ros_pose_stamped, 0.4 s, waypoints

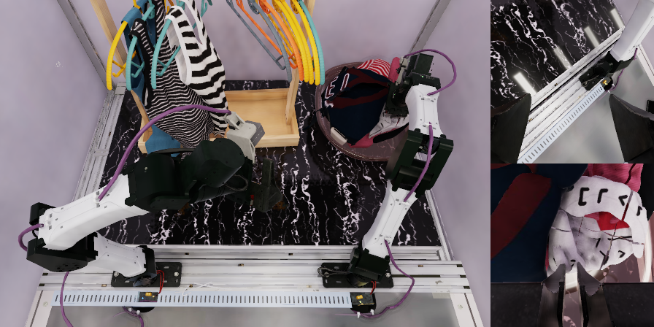R 501 -465 130, 51 -12 -85, -24 -97 -1, 14. L 114 -23 350, 46 -69 -56, -56 -71 42, 88. Camera -178 5 950, 51 1 -86, 1 -100 -1
right_pose: {position: {x: 0.5009, y: -0.4647, z: 0.1297}, orientation: {x: 0.954, y: -0.120, z: 0.273, w: 0.028}}
right_gripper: {position: 0.0137}
left_pose: {position: {x: 0.1145, y: -0.0228, z: 0.3500}, orientation: {x: 0.860, y: -0.197, z: 0.341, w: 0.325}}
left_gripper: {position: 0.0878}

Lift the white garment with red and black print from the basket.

right_pose: {position: {x: 0.4960, y: -0.4675, z: 0.1685}, orientation: {x: 0.950, y: -0.118, z: 0.286, w: 0.030}}
right_gripper: {position: 0.0000}
left_pose: {position: {x: 0.1145, y: -0.0229, z: 0.3501}, orientation: {x: 0.859, y: -0.197, z: 0.342, w: 0.325}}
